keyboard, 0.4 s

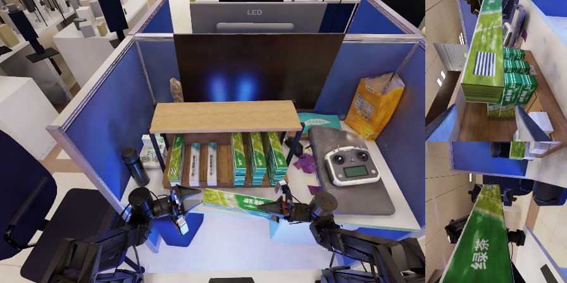R 130 663 291, -99 1 11, 2 100 9, 35. L -69 663 340, 96 1 30, 0 100 -5, 63. Camera 849, -2 75 66, 100 3 0

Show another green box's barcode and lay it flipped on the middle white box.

R> x11 L> d1 r1
